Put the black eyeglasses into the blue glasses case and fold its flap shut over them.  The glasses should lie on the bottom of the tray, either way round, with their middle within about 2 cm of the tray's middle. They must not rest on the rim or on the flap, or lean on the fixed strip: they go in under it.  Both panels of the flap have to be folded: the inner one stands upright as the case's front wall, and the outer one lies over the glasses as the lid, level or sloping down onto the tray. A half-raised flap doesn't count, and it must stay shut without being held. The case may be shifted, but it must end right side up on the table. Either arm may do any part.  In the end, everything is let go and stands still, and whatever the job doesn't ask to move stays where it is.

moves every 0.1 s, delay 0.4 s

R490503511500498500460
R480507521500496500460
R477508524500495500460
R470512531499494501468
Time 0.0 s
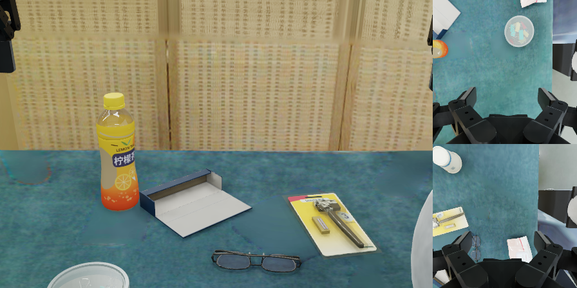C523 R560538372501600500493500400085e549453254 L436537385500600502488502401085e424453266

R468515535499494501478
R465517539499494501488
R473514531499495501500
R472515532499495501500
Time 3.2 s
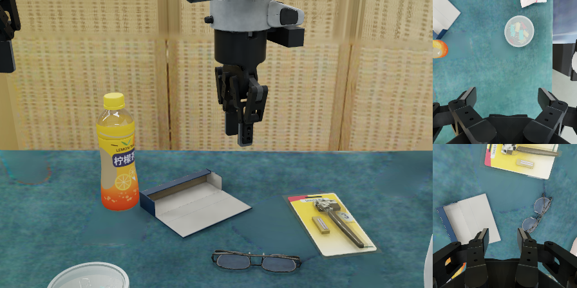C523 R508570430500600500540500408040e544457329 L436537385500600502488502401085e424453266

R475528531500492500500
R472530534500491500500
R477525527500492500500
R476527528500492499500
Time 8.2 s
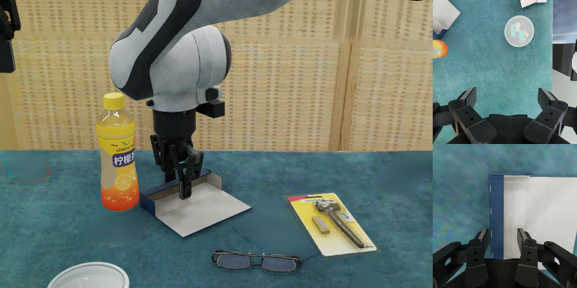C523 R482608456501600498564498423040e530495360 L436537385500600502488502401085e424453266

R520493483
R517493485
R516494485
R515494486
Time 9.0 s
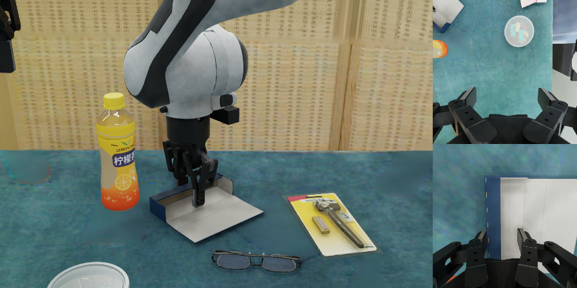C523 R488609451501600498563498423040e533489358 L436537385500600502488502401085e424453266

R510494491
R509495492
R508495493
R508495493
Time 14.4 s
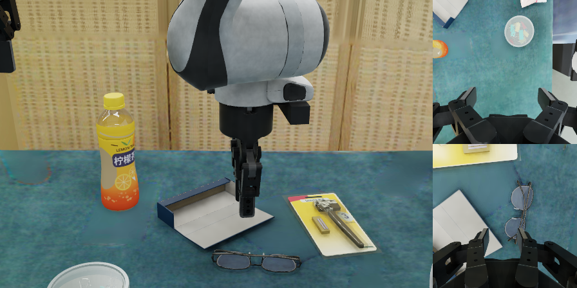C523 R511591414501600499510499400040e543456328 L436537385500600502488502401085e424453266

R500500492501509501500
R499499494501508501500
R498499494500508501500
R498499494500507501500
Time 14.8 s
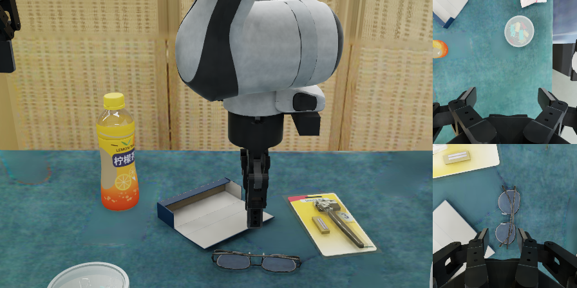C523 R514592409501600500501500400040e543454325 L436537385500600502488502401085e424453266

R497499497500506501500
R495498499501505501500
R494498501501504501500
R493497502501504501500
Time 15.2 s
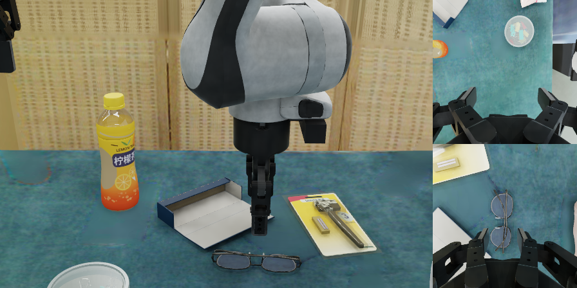C523 R515593405501600499495500400040e544453323 L436537385500600502488502401085e424453266

R493497503501503501500
R493497503501503501500
R493497503501503501500
R493497503500503501500
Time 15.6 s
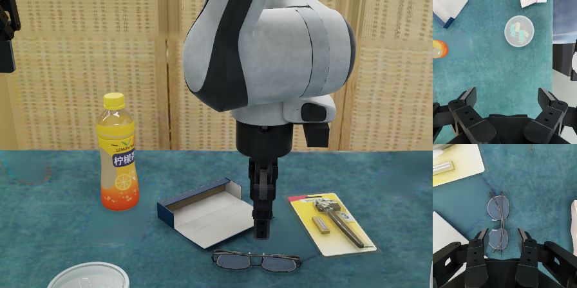C523 R516594404501600499492500400040e544453322 L436537385500600502488502401085e424453266

R493497503500503501500
R493497504500503501500
R493497504500503501500
R493497504500503501500
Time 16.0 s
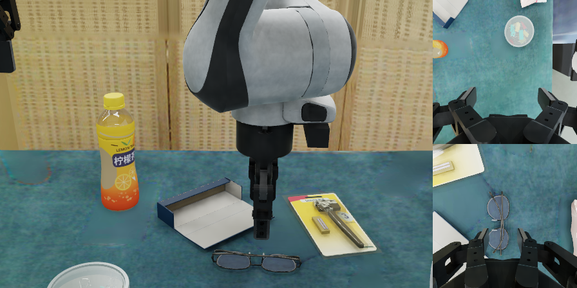C523 R516593404501600500492500400040e544453322 L436537385500600502488502401085e424453266

R493497504500503501500
R493497504
R494497504
R495498504
R497499503
R499500502
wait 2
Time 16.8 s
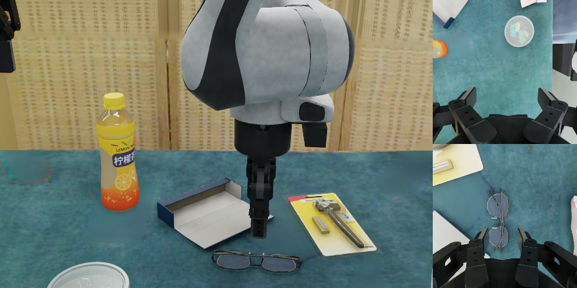C523 R515593404500600500490500401040e544453322 L436537385500600502488502401085e424453266

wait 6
R500513500499500500490
R500522500500500500490
R500526500500500500492
R500528502
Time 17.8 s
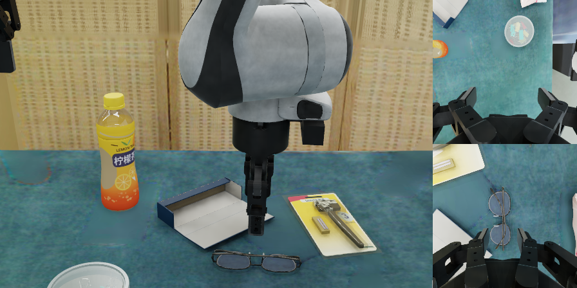C523 R514592405500600501489501401040e544453322 L436537385500600502488502401085e424453266

R499526504
R499523505
R498519506
R498513506
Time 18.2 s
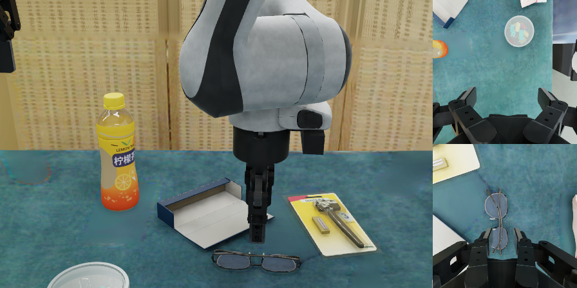C523 R515597403500600498489498401030e543454324 L436537385500600502488502401085e424453266

R499511507
R499511506503500500500
R499512506503500500500
R499513506503499500500
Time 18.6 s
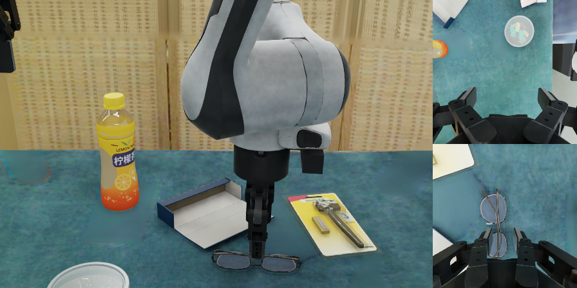C523 R515603403500600498488498401030e542457329 L436537385500600502488502401085e424453266

R499511505503499500500
R499509505503499500500
R499506505503499500500
R499504506503499500500
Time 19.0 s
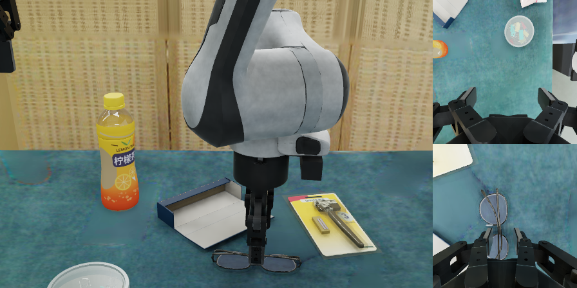C523 R515605403500600497488497401030e542458331 L436537385500600502488502401085e424453266

R499503506503499500500
R499503505503499499500
R500503505503499499500
R499503504503499500500
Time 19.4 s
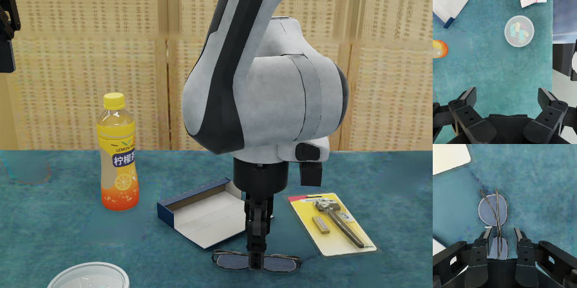C523 R515607403500600497488497401030e542459332 L436537385500600502488502401085e424453266

R499503504503499500500
R500503504
R500503504
R499503504
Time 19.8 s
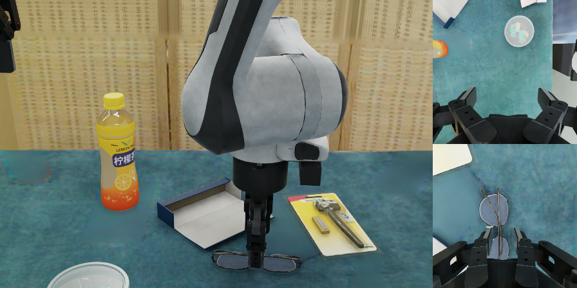C523 R515607403500600498488498401030e541459332 L436537385500600502488502401085e424453266

R499503504
R499503504
R499503504
R499503504
R500503503
R500502501
R501501500
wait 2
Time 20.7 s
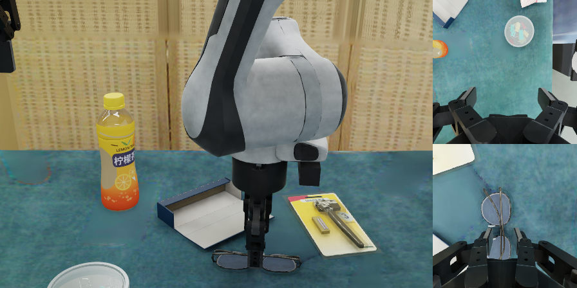C523 R515607404500600499489499401030e541459332 L436537385500600502488502401085e424453266

hold
R501500500500500500470
R501500499500500500470
R501500499500500500473
R501500499500500500483
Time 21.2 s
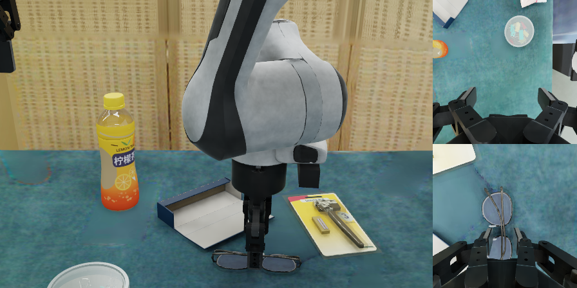C523 R514607405500600500489500401030e541459333 L436537385500600502488502401085e424453266

R501500499500500500493
R501500499500500500493
R501500499500500500493
hold
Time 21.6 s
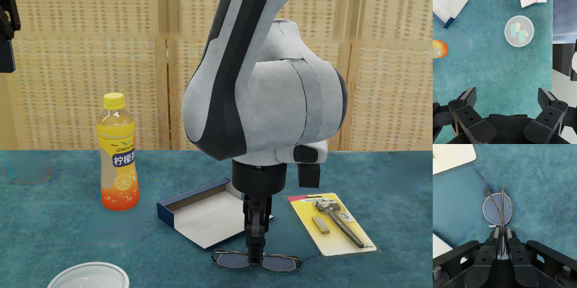C523 R514607405500600500489500401007e541459333 L436537385500600502488502401085e424453266

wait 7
R500488500
R500476500
R497458507501497501493
R494443512501494501493
R490442516503487503494
R486447520504481504494
R483459524505477505494
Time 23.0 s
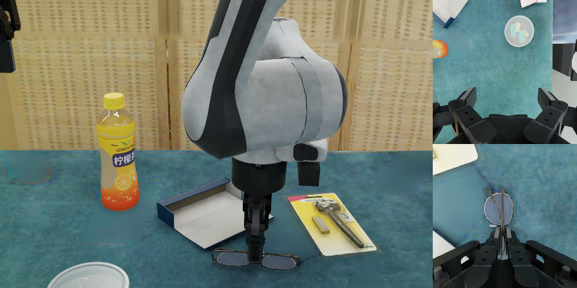C523 R514606405500600501489501401006e541459332 L436537385500600502488502401085e424453266

R482471526504475505494
R480481530505474505494
R478488534506473505494
R476496538507473505494
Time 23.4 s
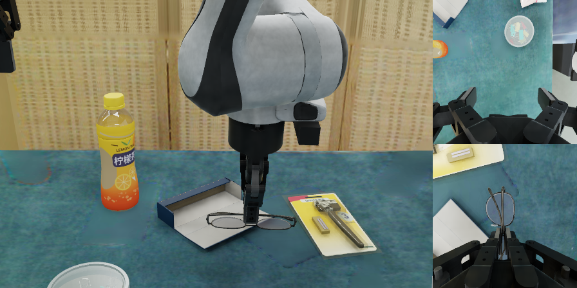C523 R512592411498600507500507400006e543455325 L436537385500600502488502401085e424453266

R475503540508473505494
R475509539508475504494
R477511536507478504494
R479510532506481504494
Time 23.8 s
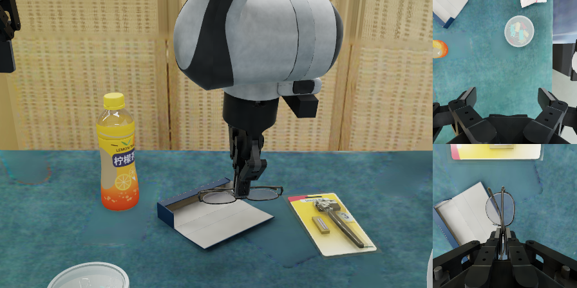C523 R509586419493599513524515404006e544454325 L436537385500600502488502401085e424453266

R484506525504486503494
R486505522504489503494
R487503519504490502494
R487503518503490502494
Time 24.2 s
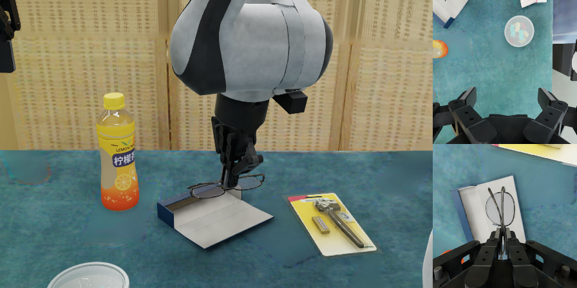C523 R504588428488597519545523414006e544458331 L436537385500600502488502401085e424453266

R488503516503491502494
R488503517503491502494
R489503517503491502494
R490503516503491502494
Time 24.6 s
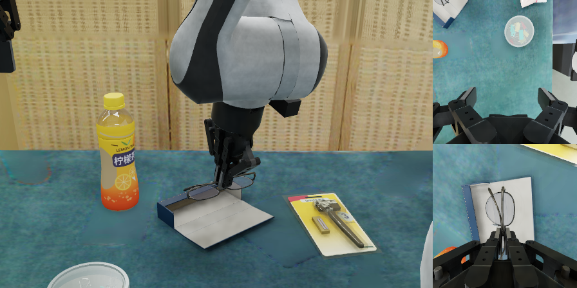C523 R502591432485596522553527419006e544461336 L436537385500600502488502401085e424453266

R491502515503493501494
R492501512502495501494
R493499510501496501494
R493498509501496501494
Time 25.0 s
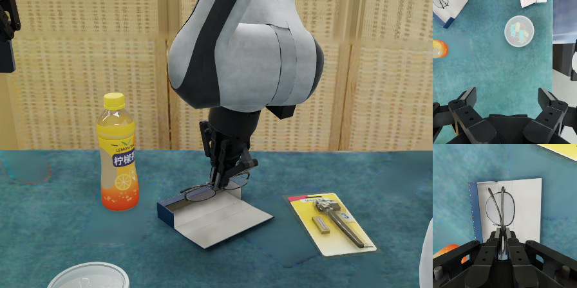C523 R501592435483596523558529424006e545462338 L436537385500600502488502401085e424453266

R494497509501497501494
R494497508501497501494
R494497508501497501494
R494497508501497501494
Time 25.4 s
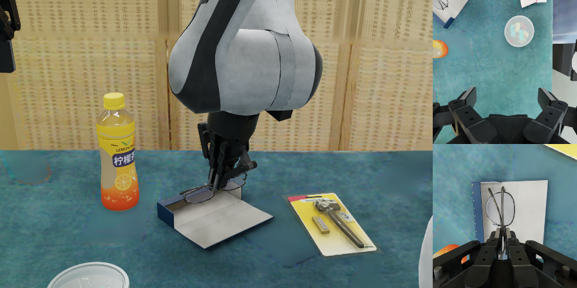C523 R500593436482595524560530425006e545464340 L436537385500600502488502401085e424453266

R494497508500497501494
R494497508500497501494
R495498506
R496499505
R497499504
R497499504
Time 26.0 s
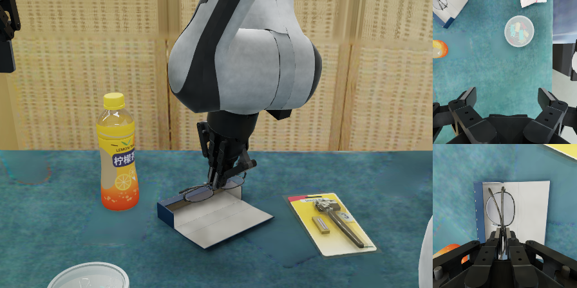C523 R500593437482595525560530426005e545464340 L436537385500600502488502401085e424453266

R497499504
R496499503
R497499503
R498499501
hold
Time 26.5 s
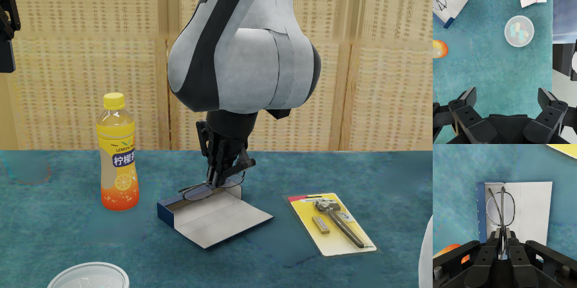C523 R500593437482595525561531427005e545464340 L436537385500600502488502401085e424453266

hold
hold
R498510501
R497521502
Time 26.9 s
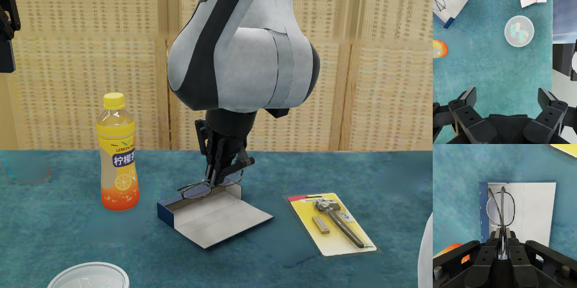C523 R499593438481595525561531427005e545465341 L436537385500600502488502401085e424453266

R497528503
R496530504
R495527507
R494523510
R495515510
R493510512503500499494
R493506512503500499494
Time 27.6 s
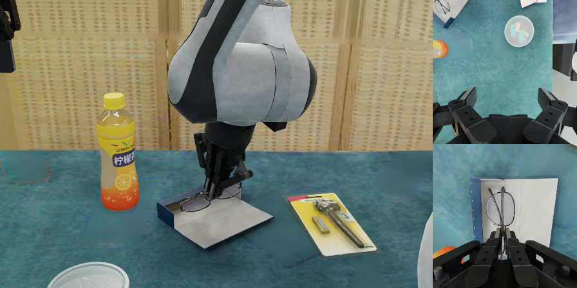C523 R498600438480596522561530427005e545468344 L436537385500600502488502401085e424453266

R493504512503500499494
R493504511
R493504511
R494503510
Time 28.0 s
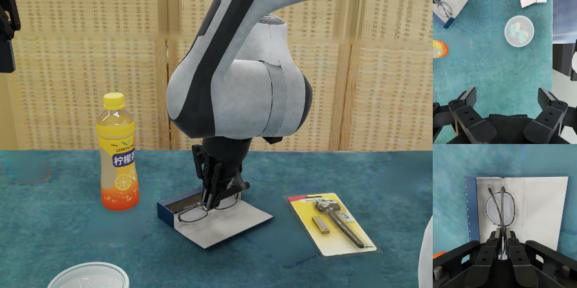C523 R497605439480596522561530427005e544472348 L436537385500600502488502401085e424453266

R495503509
R495503508
R497502506
R498502504
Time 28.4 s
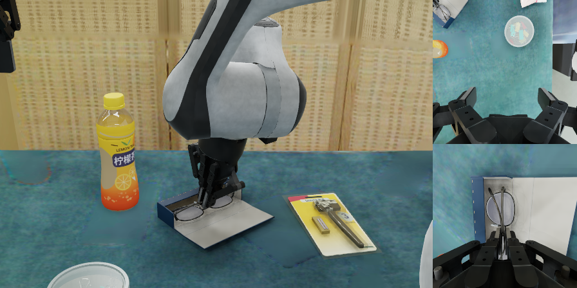C523 R495605442479595522562530427005e543473350 L436537385500600502488502401085e424453266

R499501503
R499501502
R500500502
R500500502
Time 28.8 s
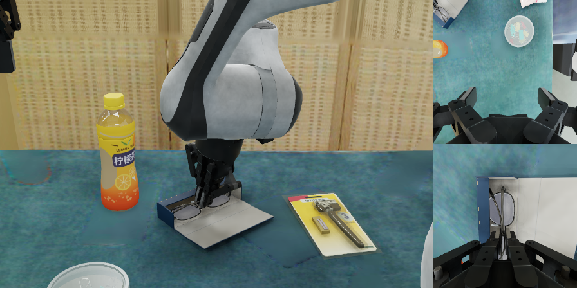C523 R494606443479595523562531428005e543475351 L436537385500600502488502401085e424453266

R500500502
R500500502
R500500502
hold
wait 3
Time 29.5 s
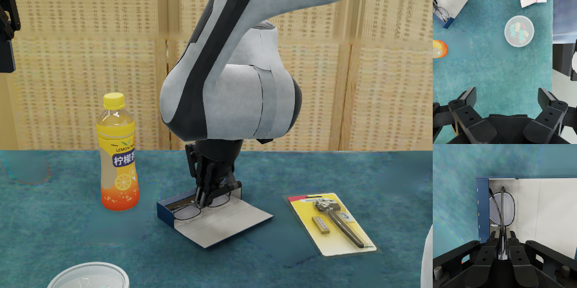C523 R494606444480595523562531428005e542475351 L436537385500600502488502401085e424453266

hold
hold
hold
R500500500500500500514
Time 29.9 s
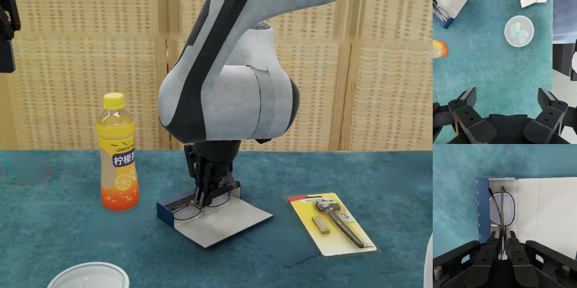C523 R494606444481595524562530428005e541475351 L436537385500600502488502401085e424453266

R500500500500500500509
R500500500500500500509
hold
hold
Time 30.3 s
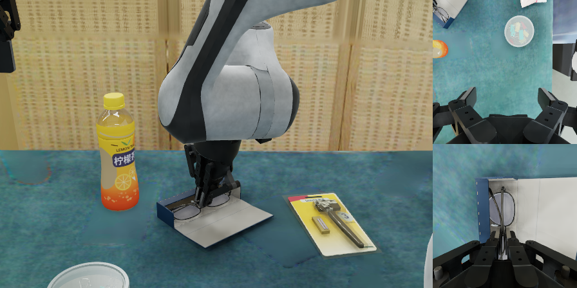C523 R494606444481595524562530427005e541475351 L436537385500600502488502401085e424453266

hold
hold
hold
hold
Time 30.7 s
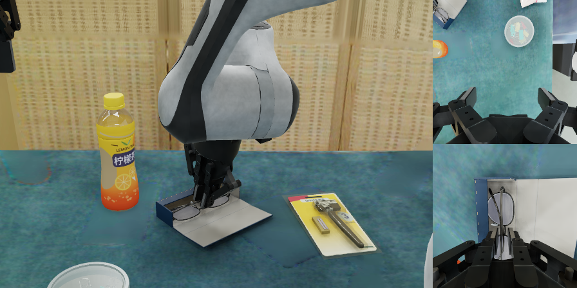C523 R494606444481595524562531427014e541475350 L436537385500600502488502401085e424453266

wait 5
R502491496
R505483493
R509477489501493498500
R513472484501486495500
R517474479500479493500
R519478476498475491500
R520482475498473490500
R519486475498473490500
R518489474497472490500
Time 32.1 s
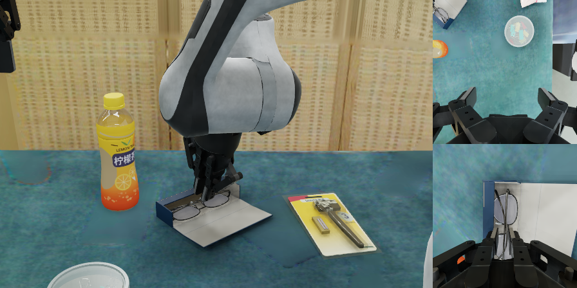C523 R495602444481595525566531432014e542473349 L436537385500600502488502401085e424453266

R518491473497472491500
R518492473497472491500
R519492474497472491500
R520494474497471491500
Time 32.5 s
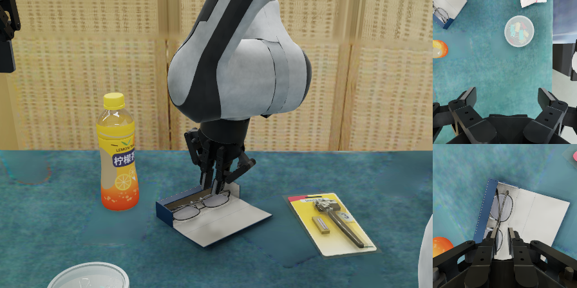C523 R498598441484596522583525450014e545469346 L436537385500600502488502401085e424453266

R520495474496471492500
R520496474496471492500
R520497475496471492500
R519498475496471492500
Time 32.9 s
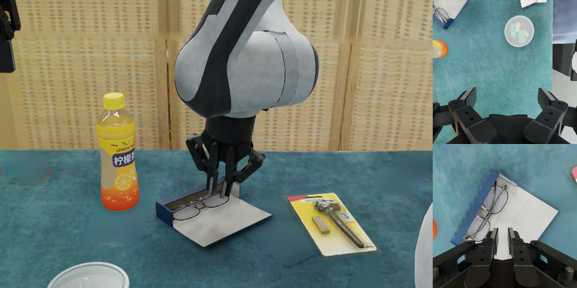C523 R502598437488598517595517473014e548467344 L436537385500600502488502401085e424453266

R518499475496471493500
R517501476495471493500
R518502476495471493500
R518503478495471494500
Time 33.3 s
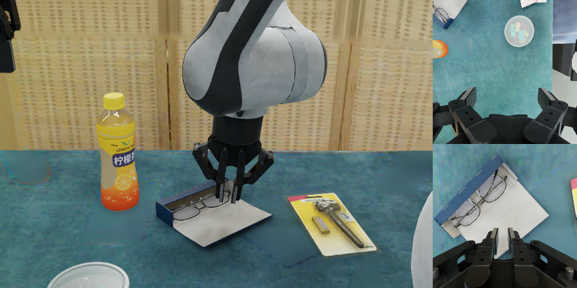C523 R506598432491599512600509499014e550466343 L436537385500600502488502401085e424453266

R517504479495471494500
R515506480494471495500
R514508481494471495500
R511512483494474496500
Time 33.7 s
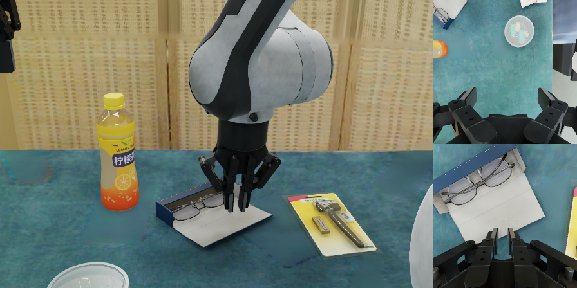C523 R509600428495600508597503526014e552466342 L436537385500600502488502401085e424453266

R509515486494477497500
R506513488494483498500
R504512491495489499500
R503510494496493499500
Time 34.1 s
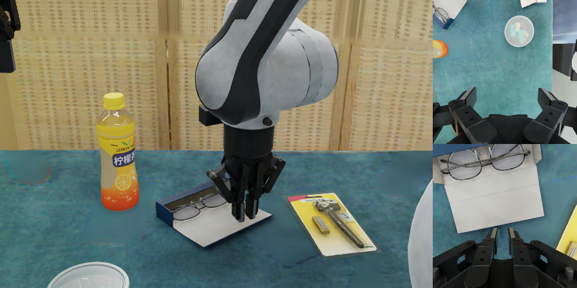C523 R512602425499600504587499550014e553466343 L436537385500600502488502401085e424453266

R503507496497495500500
R503506497497496500500
R502506499497497500500
R502505499498497500500
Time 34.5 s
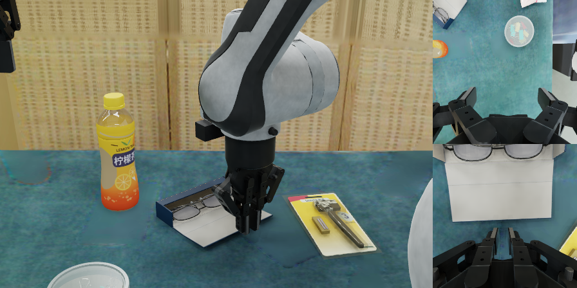C523 R514606422501600501579499562014e554467344 L436537385500600502488502401085e424453266

R503505500498497500500
R503505500498497500500
R503505500
R503504501
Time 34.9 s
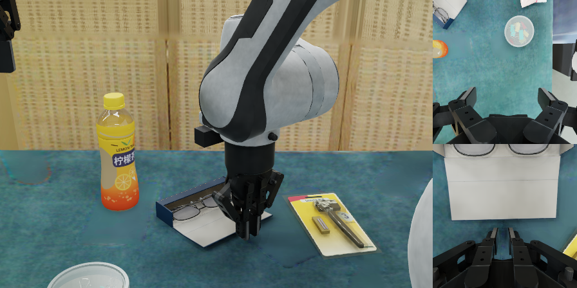C523 R514608422501600500578499563014e554468345 L436537385500600502488502401085e424453266

R503504501
R503504501
R503504501
R502503501
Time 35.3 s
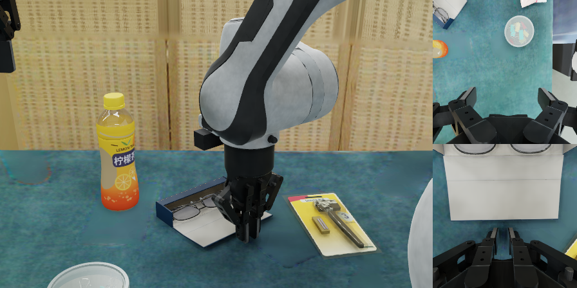C523 R513609421501600500577499563014e554469346 L436537385500600502488502401085e424453266

R502503501
R502502501
R502502501
R502502501
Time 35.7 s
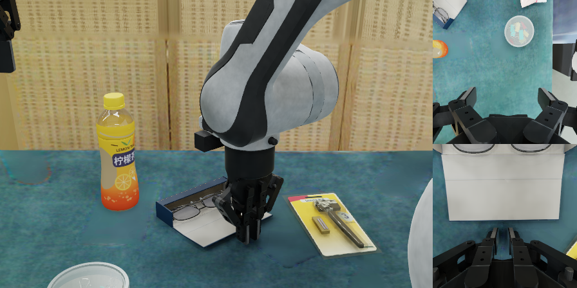C523 R514610421501600500577499563014e554469346 L436537385500600502488502401085e424453266

R502502501
R502502500
R502502500
R502502500
R502502500
R502502500
R502502500
R500502502499501501500
R498502504
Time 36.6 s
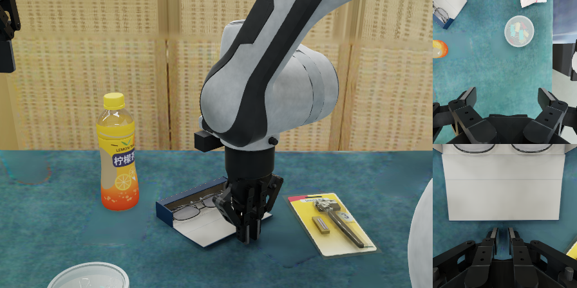C523 R514610422501600500577499564014e554469346 L436537385500600502488502401085e424453266

R496502506
R494502507
R494501506
R494500505
R494496503
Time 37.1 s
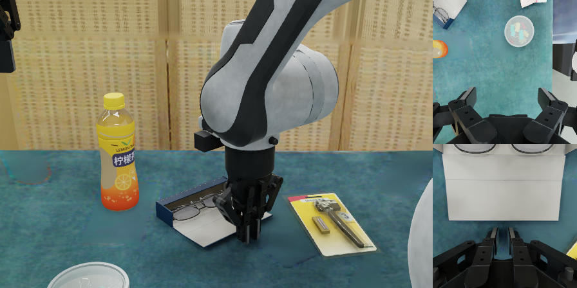C523 R514610422501600500576499565014e554469346 L436537385500600502488502401085e424453266

R494493502
R494489501
R494486499
R494483498
